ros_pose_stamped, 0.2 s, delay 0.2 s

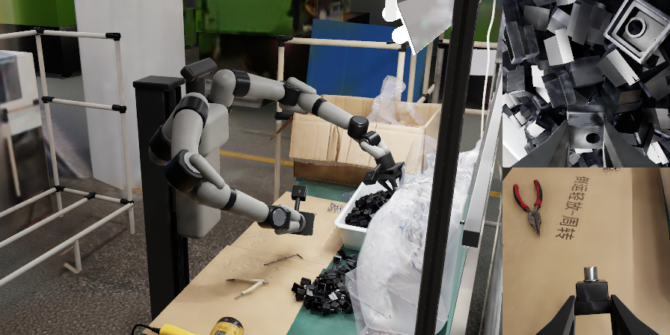R 375 -3 103, -6 88 -48, 100 8 1, 24. L 633 241 153, 44 -5 -90, -77 49 -40, 22. Base. Camera 767 -1520 860, -32 88 -34, 94 34 0
right_pose: {position: {x: 0.3747, y: -0.0026, z: 0.1034}, orientation: {x: -0.583, y: -0.632, z: -0.350, w: 0.373}}
right_gripper: {position: 0.0235}
left_pose: {position: {x: 0.6333, y: 0.2411, z: 0.1530}, orientation: {x: -0.487, y: 0.844, z: -0.132, w: 0.182}}
left_gripper: {position: 0.0217}
base: {forward: 0.0000, left: 0.0000, turn_left: 0.000}

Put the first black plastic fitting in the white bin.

right_pose: {position: {x: 0.3748, y: -0.0027, z: 0.1033}, orientation: {x: -0.583, y: -0.632, z: -0.350, w: 0.373}}
right_gripper: {position: 0.0000}
left_pose: {position: {x: 0.6330, y: 0.2413, z: 0.1469}, orientation: {x: -0.486, y: 0.844, z: -0.133, w: 0.182}}
left_gripper: {position: 0.0000}
